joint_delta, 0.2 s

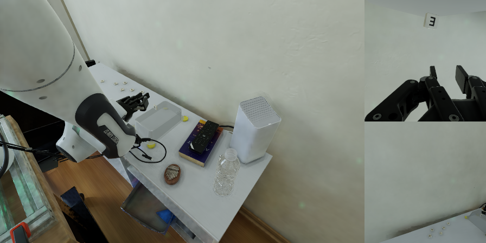R joints -72 55 33 -143 119 115 145, 495 -42 147, 94 31 -13, -33 93 -19, 33. Camera 191 -573 577, 50 51 -70, 70 -72 -3

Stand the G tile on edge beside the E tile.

R546421512532289549543499
